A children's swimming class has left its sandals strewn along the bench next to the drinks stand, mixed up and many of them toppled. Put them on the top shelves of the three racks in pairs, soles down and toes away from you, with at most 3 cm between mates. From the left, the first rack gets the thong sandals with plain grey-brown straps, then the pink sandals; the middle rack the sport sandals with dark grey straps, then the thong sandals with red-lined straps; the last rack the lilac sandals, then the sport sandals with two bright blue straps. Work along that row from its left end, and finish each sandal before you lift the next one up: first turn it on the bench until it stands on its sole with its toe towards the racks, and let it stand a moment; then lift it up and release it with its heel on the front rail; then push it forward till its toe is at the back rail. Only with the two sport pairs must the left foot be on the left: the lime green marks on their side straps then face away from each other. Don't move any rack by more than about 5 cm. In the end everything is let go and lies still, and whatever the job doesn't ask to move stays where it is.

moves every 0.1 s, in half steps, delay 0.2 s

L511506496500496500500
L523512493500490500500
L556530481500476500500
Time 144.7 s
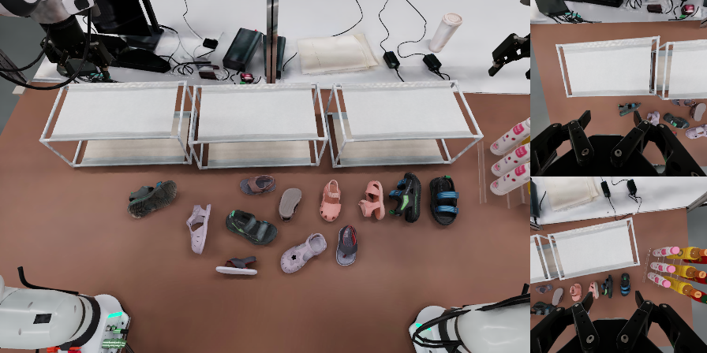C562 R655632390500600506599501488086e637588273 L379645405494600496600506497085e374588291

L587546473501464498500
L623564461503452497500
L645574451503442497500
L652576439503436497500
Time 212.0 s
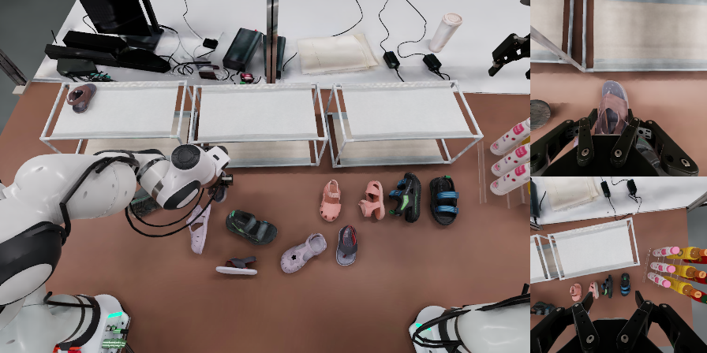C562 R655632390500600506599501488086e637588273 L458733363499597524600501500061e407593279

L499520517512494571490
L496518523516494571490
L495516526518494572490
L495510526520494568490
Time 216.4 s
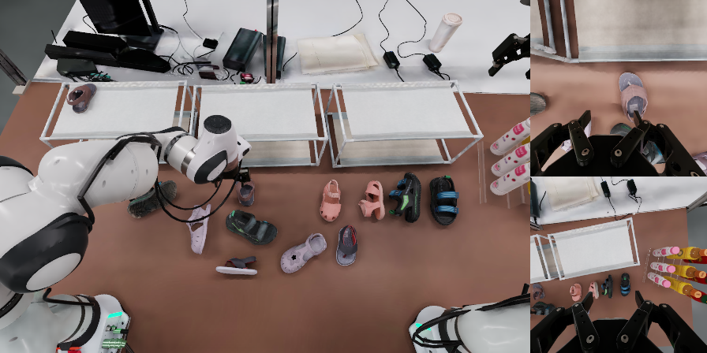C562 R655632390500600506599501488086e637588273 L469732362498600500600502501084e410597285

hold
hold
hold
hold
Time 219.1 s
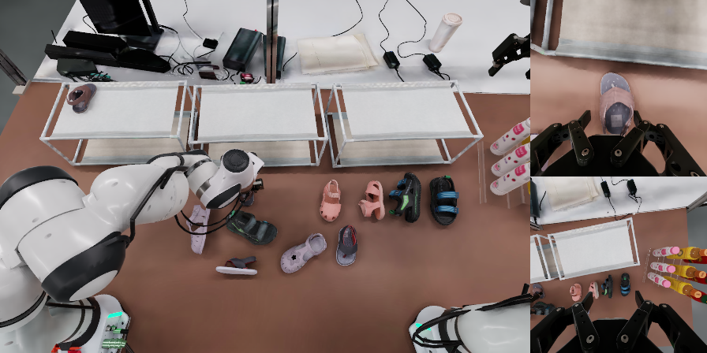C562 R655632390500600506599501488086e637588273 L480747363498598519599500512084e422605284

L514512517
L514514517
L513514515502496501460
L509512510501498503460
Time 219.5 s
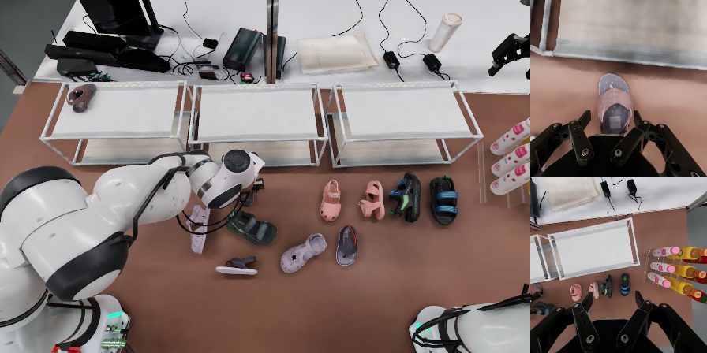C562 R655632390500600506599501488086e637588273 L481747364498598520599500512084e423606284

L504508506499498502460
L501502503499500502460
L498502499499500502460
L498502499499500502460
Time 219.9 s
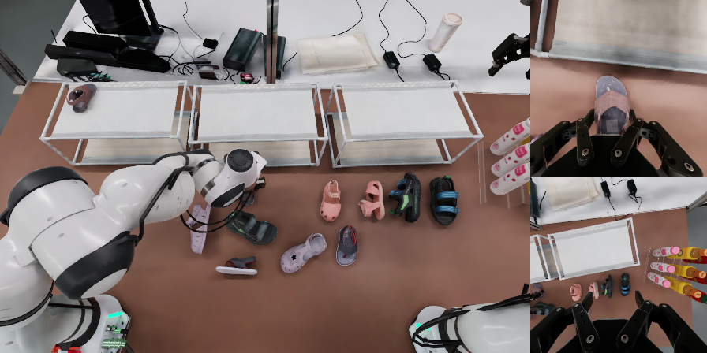C562 R655632390500600506599501488086e637588273 L482748365498598520599500513069e424608285

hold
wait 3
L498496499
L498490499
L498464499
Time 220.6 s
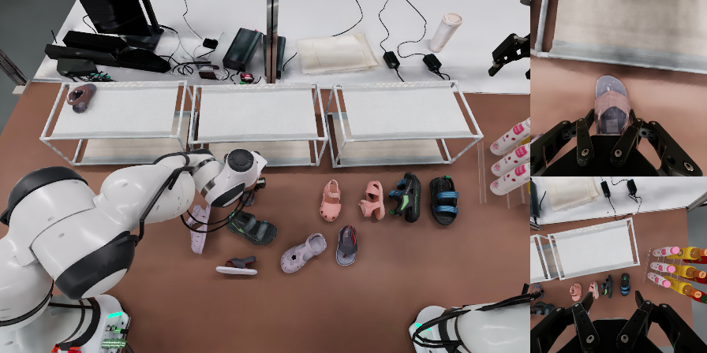C562 R655632390500600506599501488086e637588273 L482748365497598520599500513068e424608285

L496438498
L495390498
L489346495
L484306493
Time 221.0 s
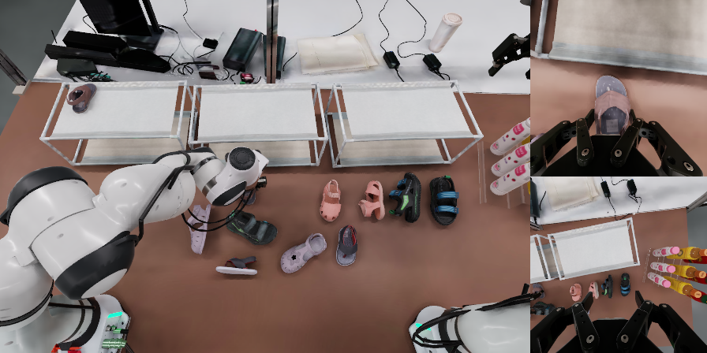C562 R655632390500600506599501488086e637588273 L484745366497598520599500513068e422606284

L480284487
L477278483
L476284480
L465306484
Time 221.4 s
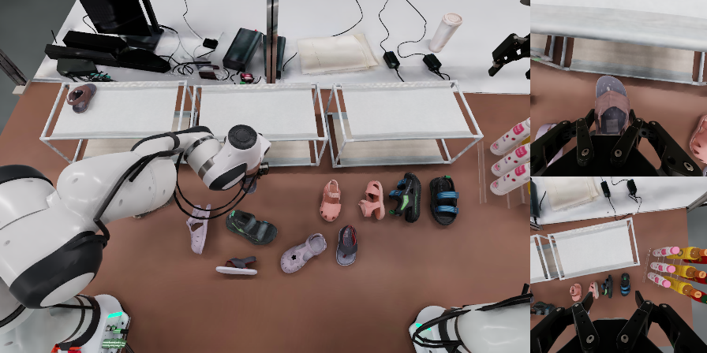C562 R655632390500600506599501488086e637588273 L485718367498598519599500513068e413597280

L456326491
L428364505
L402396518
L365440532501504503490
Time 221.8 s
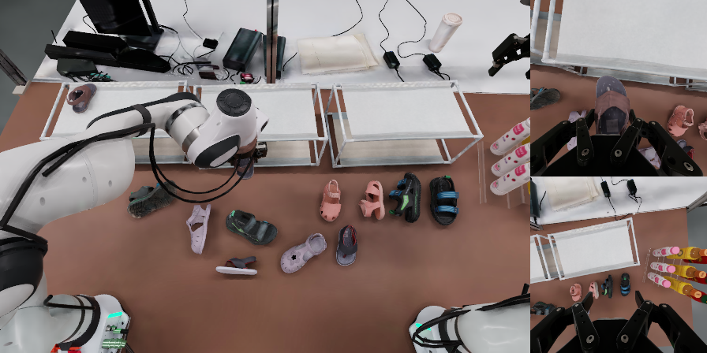C562 R655632390500600506599501488086e637588273 L482690367498598519599499513068e401589276

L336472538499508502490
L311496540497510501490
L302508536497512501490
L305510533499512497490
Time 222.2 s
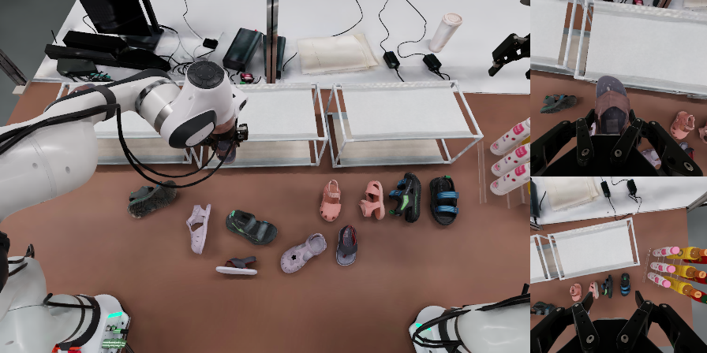C562 R655632390500600506599501488086e637588273 L463684376496598519599501514068e392585274

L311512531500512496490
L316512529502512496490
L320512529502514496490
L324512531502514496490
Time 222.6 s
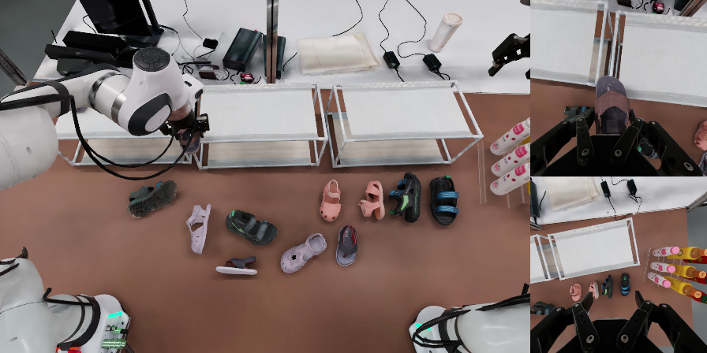C562 R655632390500600506599501488086e637588273 L434686386496598518599502512068e383583274

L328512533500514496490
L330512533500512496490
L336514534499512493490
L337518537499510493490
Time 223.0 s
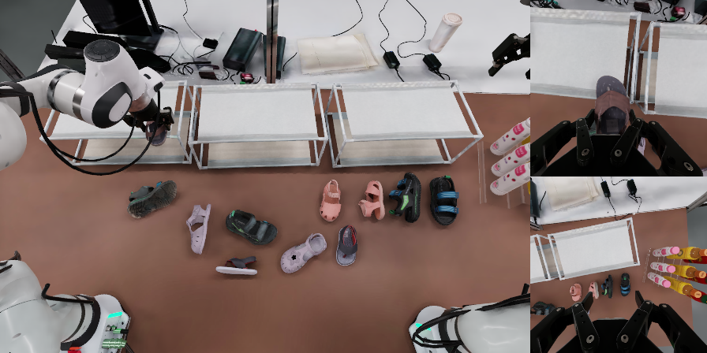C562 R655632390500600506599501488086e637588273 L406688395496598517600503508068e377583275

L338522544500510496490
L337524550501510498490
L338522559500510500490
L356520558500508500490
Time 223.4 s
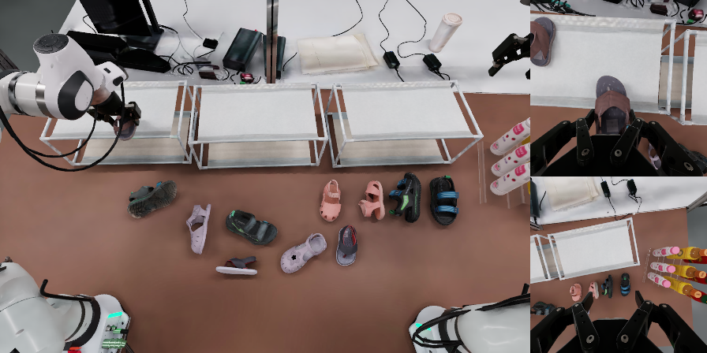C562 R655632390500600506599501488086e637588273 L379690401499599516600500505068e375584278

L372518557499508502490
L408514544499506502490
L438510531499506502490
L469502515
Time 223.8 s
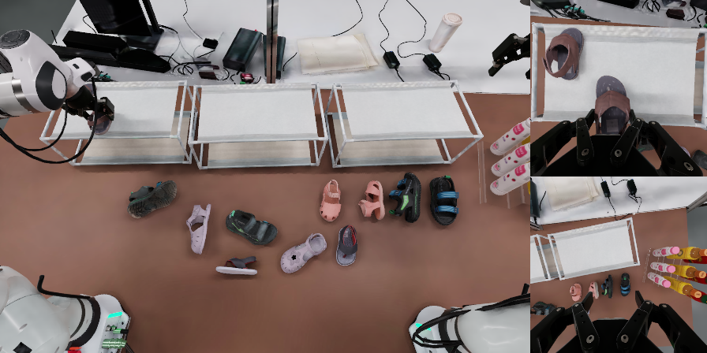C562 R655632390500600506599501488086e637588273 L358693409499599517600500503068e376586286

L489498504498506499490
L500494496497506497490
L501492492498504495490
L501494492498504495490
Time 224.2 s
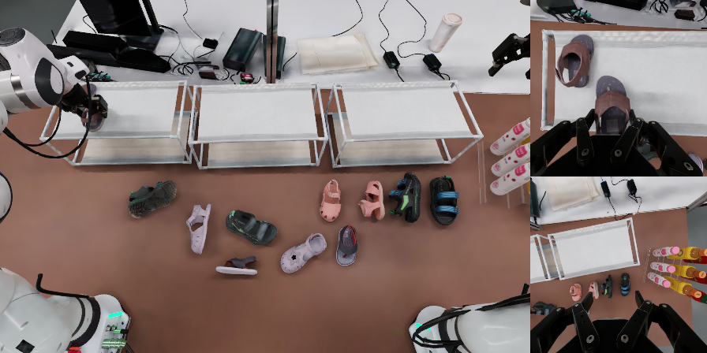C562 R655632390500600506599501488086e637588273 L354694412498599517600502503068e378588290

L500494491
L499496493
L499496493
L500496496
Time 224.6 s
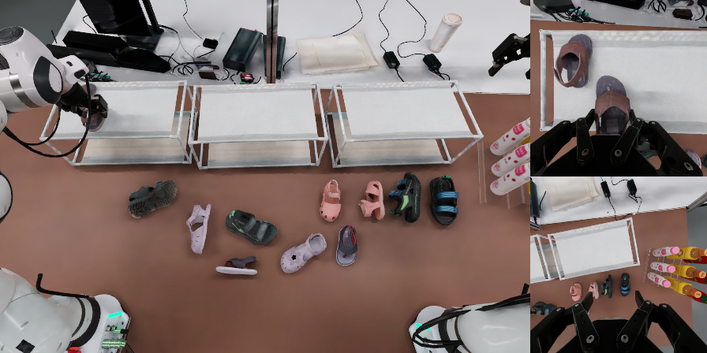C562 R655632390500600506599501488086e637588273 L354694412499599516600501501068e378589290

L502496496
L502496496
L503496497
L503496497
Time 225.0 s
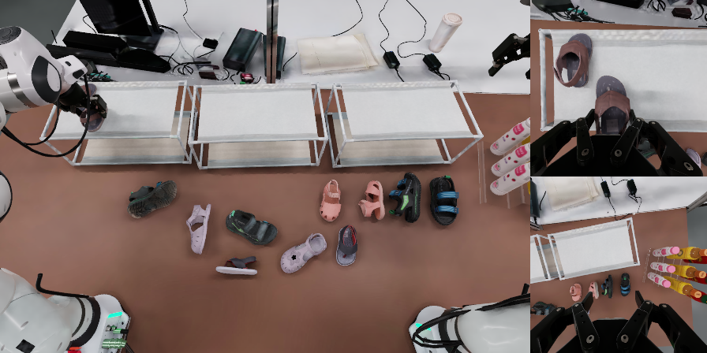C562 R655632390500600506599501488086e637588273 L354694412500599516600500501068e378588290

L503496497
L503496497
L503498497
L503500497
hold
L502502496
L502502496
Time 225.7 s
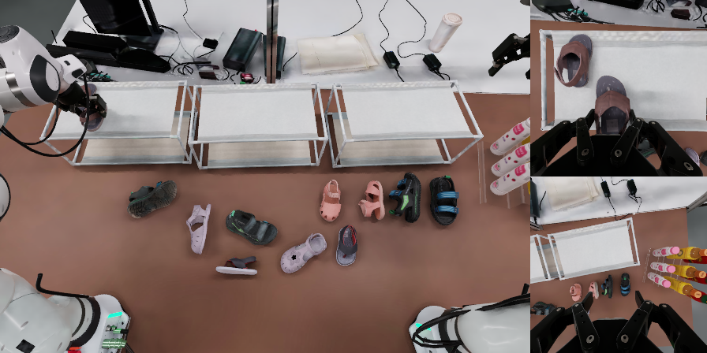C562 R655632390500600506599501488086e637588273 L354693411500599516600500501068e377588290

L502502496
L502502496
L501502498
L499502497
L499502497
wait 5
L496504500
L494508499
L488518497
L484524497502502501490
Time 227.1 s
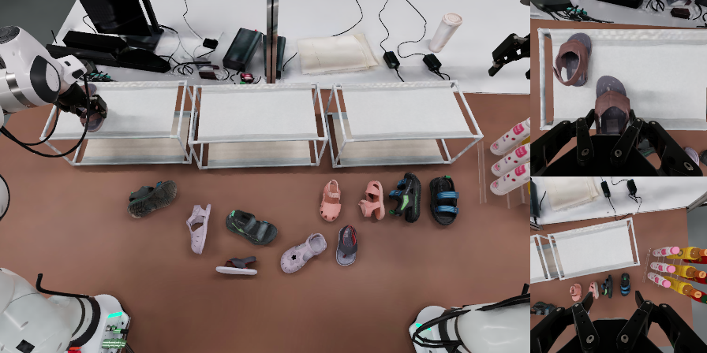C562 R655632390500600506599501488086e637588273 L354693411500599515600499501068e377588290

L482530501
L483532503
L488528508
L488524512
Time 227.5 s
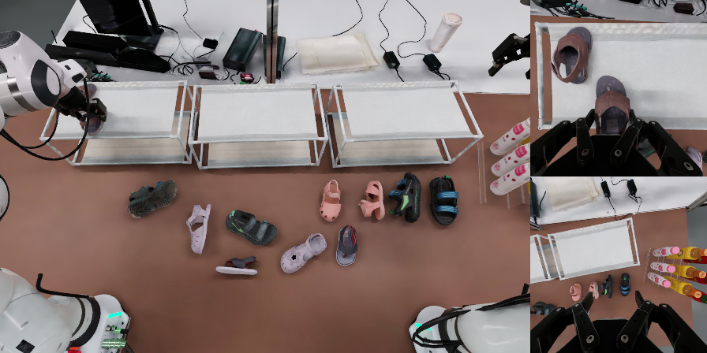C562 R655632390500600506599501488086e637588273 L353696409500599515600499500068e377588290

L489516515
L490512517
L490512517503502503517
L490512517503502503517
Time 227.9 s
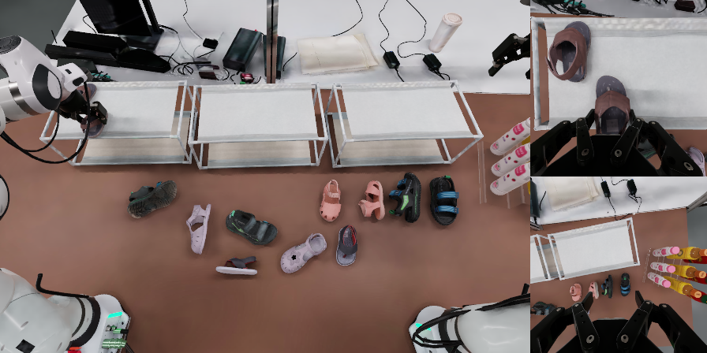C562 R655632390500600506599501488086e637588273 L353698408501599515600499500068e377588290

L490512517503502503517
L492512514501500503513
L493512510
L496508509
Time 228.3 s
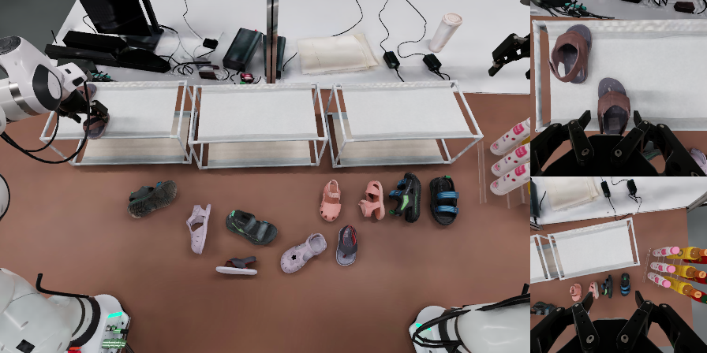C562 R655632390500600506599501488086e637588273 L352698409500599516600500500085e377588290

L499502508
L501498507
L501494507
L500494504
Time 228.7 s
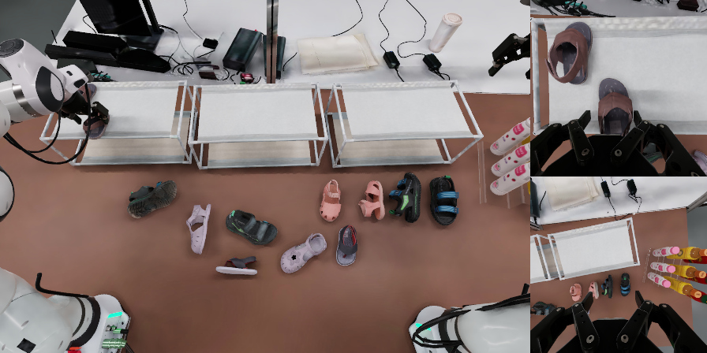C562 R655632390500600506599501488086e637588273 L351700410499599516600501500085e378589291

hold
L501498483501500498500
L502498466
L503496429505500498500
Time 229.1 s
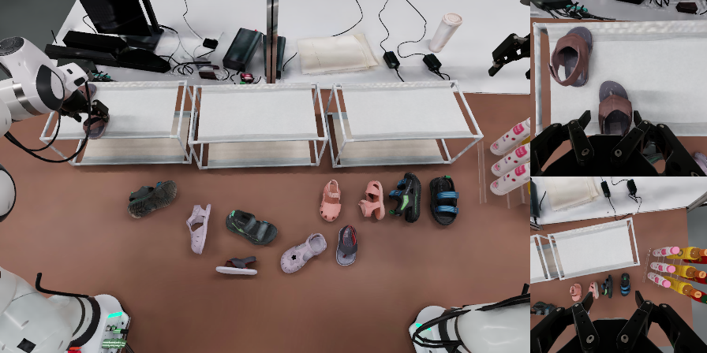C562 R655632390500600506599501488086e637588273 L351699411499599517600501500085e378589291

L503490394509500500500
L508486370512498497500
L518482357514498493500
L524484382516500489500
